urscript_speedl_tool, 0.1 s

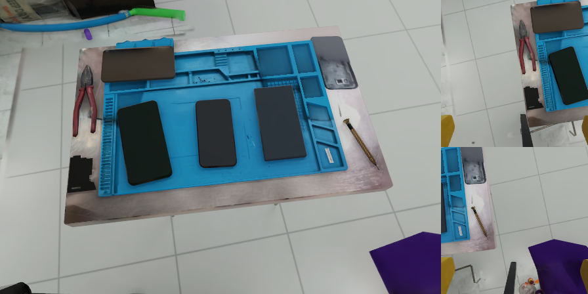R 390 241 203, -1 88 47, 100 2 -2, 94. L -316 241 218, 2 89 45, 100 0 -4, 94. Camera 556, -1 92 40, 100 1 0

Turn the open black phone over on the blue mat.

speedl(in_tool([0.000, 0.000, 0.000, 0.00, 0.00, 0.00]), a=5) # right
rq_move(0) # right
speedl(in_tool([-0.017, 0.085, 0.069, 0.01, 0.00, -0.03]), a=5) # left
rq_move(23) # left
